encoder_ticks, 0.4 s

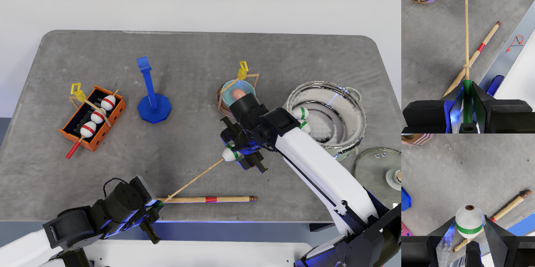R joints 33 93 84 -65 -6 85, 293 -99 151, 15 22 -96, -77 -58 -25, 41. L joints -57 50 39 -39 -3 -2, 151 95 133, 37 -50 -78, -80 -60 1, 13. Camera -6 -1 852, 45 -1 -89, 1 -100 2
2420,3105,3004,1314,1979,3015,41,1397,2618,2495,1601,2010,2027,13

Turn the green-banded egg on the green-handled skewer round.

2363,3116,3025,1299,1961,2949,34,1397,2618,2495,1602,2009,2026,0
